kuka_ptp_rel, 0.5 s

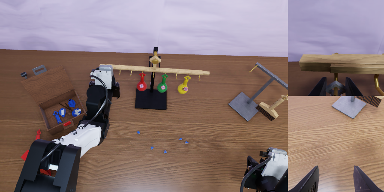R joints -18 24 28 -43 -5 -4, 203 -299 185, 77 -15 -62, -19 -98 0, 38. L joints -11 106 49 48 -7 -1, 512 184 199, 99 -4 -15, -4 -100 0, 24. Camera 66 59 849, 47 -1 -88, 1 -100 2

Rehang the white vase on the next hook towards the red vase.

R: GRIP(38.0)
L: PTP_REL {A1 1.20, A2 -2.99, A3 1.93, A4 -5.16, A5 1.16, A6 0.13}
L: GRIP(18.0)
